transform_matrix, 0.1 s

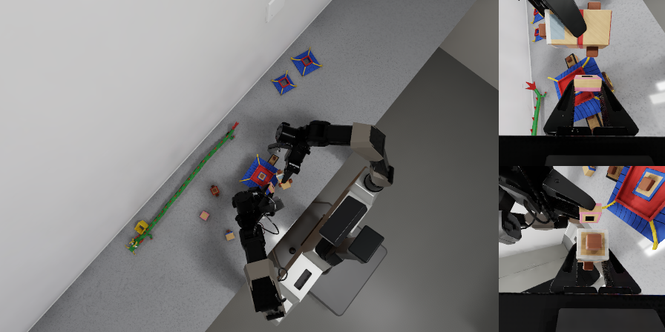R 292 -45 222, -21 79 -57, 30 -51 -81, 31. L 307 18 194, 10 -83 -56, -85 22 -48, 31. Camera 294 142 1303, 11 -12 -99, -75 -67 0
right matrix: 0.930 0.301 -0.209 0.292 0.342 -0.506 0.792 -0.045 0.132 -0.808 -0.574 0.222; gripper: 0.031
left matrix: -0.523 -0.847 0.098 0.307 -0.518 0.225 -0.825 0.018 0.677 -0.482 -0.556 0.194; gripper: 0.031

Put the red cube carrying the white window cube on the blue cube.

right matrix: 0.929 0.301 -0.214 0.291 0.345 -0.502 0.793 -0.043 0.131 -0.811 -0.570 0.224; gripper: 0.000
left matrix: -0.527 -0.845 0.092 0.300 -0.513 0.229 -0.827 0.006 0.678 -0.483 -0.554 0.197; gripper: 0.000
